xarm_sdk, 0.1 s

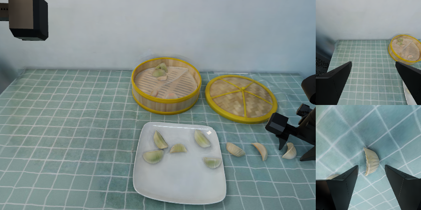R 295 -353 21, -1 1 -100, -62 -78 0, 52. L 353 295 336, 75 0 -66, -1 -100 -1, 86. Camera 8 39 495, 71 -2 -71, -1 -100 2
right.set_servo_cartesian([295.1, -352.6, 21.1, -179.9, 0.6, -38.4])
right.set_gripper_position(512)
left.set_servo_cartesian([353.3, 295.1, 336.3, -179.5, -49.0, -1.0])
left.set_gripper_position(845)

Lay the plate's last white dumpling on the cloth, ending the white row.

right.set_servo_cartesian([295.2, -352.4, 20.7, -179.7, 0.4, -38.4])
right.set_gripper_position(503)
left.set_servo_cartesian([353.3, 295.1, 336.4, -179.5, -49.0, -1.0])
